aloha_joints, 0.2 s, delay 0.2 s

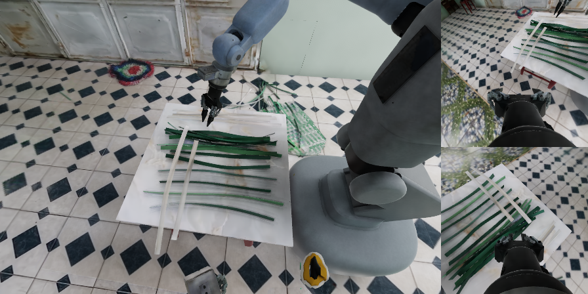R joints 43 56 -98 86 99 -41 0, 583 -126 90, 26 19 -95, 73 -68 6, 29. L joints -50 -13 96 -85 -43 20 45, 532 434 152, 39 -28 -87, -82 -53 -20, 103. Camera 448 457 722, 7 -59 -80, -99 -13 0
[-0.881, -0.219, 1.670, -1.485, -0.753, 0.347, 0.791, 0.99, 0.751, 0.981, -1.705, 1.493, 1.732, -0.721, 0.006, 0.28]

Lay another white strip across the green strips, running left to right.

[-0.881, -0.219, 1.670, -1.485, -0.753, 0.347, 0.791, 1.00, 0.755, 0.869, -1.755, 1.674, 2.232, -0.538, 0.596, 0.29]
